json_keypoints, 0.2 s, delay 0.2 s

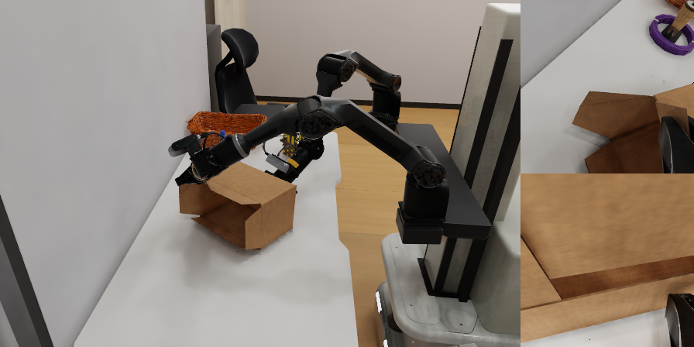R 382 81 42, 62 56 -55, 67 -74 0, 0. L 550 183 181, 31 -76 -57, -82 -52 25, 2. Camera 276 1183 758, 9 -87 -49, -99 -11 0
{"right": {"points": [307.9, 13.5, 108.1, 375.3, 88.0, 41.7, 388.7, 73.2, 41.7]}, "left": {"points": [513.2, 274.3, 249.4, 540.7, 177.1, 183.7, 559.0, 188.7, 178.0]}}

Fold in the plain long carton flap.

{"right": {"points": [285.1, -27.1, 126.3, 355.6, 46.4, 62.1, 368.0, 30.8, 60.9]}, "left": {"points": [513.3, 272.4, 247.1, 539.4, 175.3, 180.8, 555.8, 185.4, 175.4]}}
